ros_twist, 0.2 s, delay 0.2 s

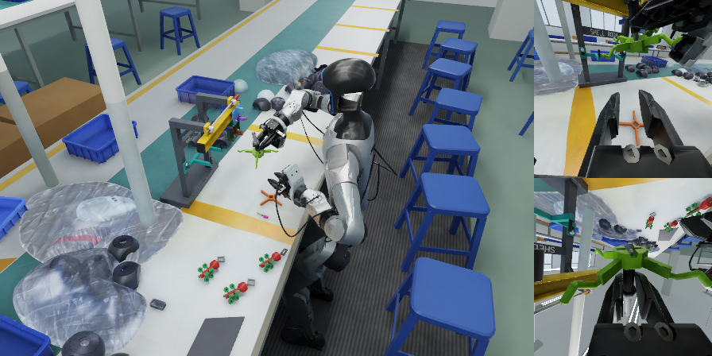R 264 48 241, 45 81 -37, -89 42 -16, 14. L 201 84 156, 87 -50 -4, -49 -86 12, 23. Camera -34 966 893, 22 -75 -63, -96 -28 0

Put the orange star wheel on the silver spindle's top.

right_twist: {linear: {x: 0.000, y: 0.000, z: 0.000}, angular: {x: 0.00, y: 0.00, z: 0.00}}
right_gripper: {position: 0.000}
left_twist: {linear: {x: -0.032, y: -0.067, z: -0.178}, angular: {x: 0.59, y: 0.67, z: -0.05}}
left_gripper: {position: 0.022}
